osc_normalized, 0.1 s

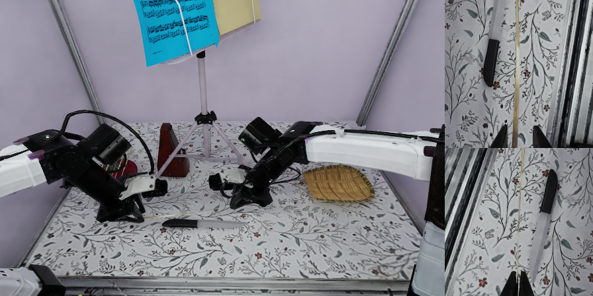R 211 -10 145, -12 56 -82, 97 24 2, 1. L 166 218 164, 7 -40 -91, -99 -15 -1, 23. Camera -177 8 663, 76 2 -65, 2 -100 -2

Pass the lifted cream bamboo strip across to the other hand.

[0.025, -0.047, -0.002, 0.004, 0.017, -0.109, 1.00, 0.010, -0.009, -0.017, -0.001, 0.002, -0.007, 0.42]
